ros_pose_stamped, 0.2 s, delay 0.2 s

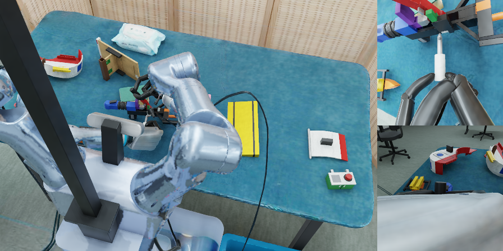R 382 100 139, -32 91 -27, 94 32 -4, 14, tips -5 100 108, -24 111 137, -25 80 84, -39 82 69, -57 80 62. L 305 50 49, 46 43 -78, 16 -90 -40, 14, tips 24 95 109, 55 109 136, 46 80 85, 53 84 62, 67 80 48. Camera -353 -277 1058, 57 15 -80, 27 -96 1
right_pose: {position: {x: 0.3815, y: 0.1003, z: 0.1392}, orientation: {x: -0.473, y: -0.642, z: -0.338, w: 0.500}}
right_gripper: {position: 0.0135}
right_thumb: {thumb_x: -0.0052, thumb_y: 0.1000, thumb_z: 0.1077}
right_index: {index_x: -0.0240, index_y: 0.1113, index_z: 0.1373}
right_middle: {middle_x: -0.0246, middle_y: 0.0805, middle_z: 0.0836}
right_ring: {ring_x: -0.0392, ring_y: 0.0820, ring_z: 0.0691}
right_little: {little_x: -0.0567, little_y: 0.0800, little_z: 0.0616}
left_pose: {position: {x: 0.3047, y: 0.0498, z: 0.0494}, orientation: {x: -0.943, y: -0.024, z: -0.249, w: 0.220}}
left_gripper: {position: 0.0145}
left_thumb: {thumb_x: 0.0235, thumb_y: 0.0953, thumb_z: 0.1091}
left_index: {index_x: 0.0545, index_y: 0.1085, index_z: 0.1365}
left_middle: {middle_x: 0.0462, middle_y: 0.0799, middle_z: 0.0847}
left_ring: {ring_x: 0.0531, ring_y: 0.0842, ring_z: 0.0618}
left_little: {little_x: 0.0668, little_y: 0.0802, little_z: 0.0483}

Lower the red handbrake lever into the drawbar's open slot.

right_pose: {position: {x: 0.3812, y: 0.0998, z: 0.1264}, orientation: {x: -0.473, y: -0.644, z: -0.336, w: 0.498}}
right_gripper: {position: 0.0000}
right_thumb: {thumb_x: -0.0053, thumb_y: 0.0999, thumb_z: 0.1079}
right_index: {index_x: -0.0240, index_y: 0.1112, index_z: 0.1373}
left_pose: {position: {x: 0.3048, y: 0.0499, z: 0.0494}, orientation: {x: -0.943, y: -0.024, z: -0.249, w: 0.220}}
left_gripper: {position: 0.0000}
left_thumb: {thumb_x: 0.0236, thumb_y: 0.0952, thumb_z: 0.1093}
left_index: {index_x: 0.0545, index_y: 0.1083, index_z: 0.1364}
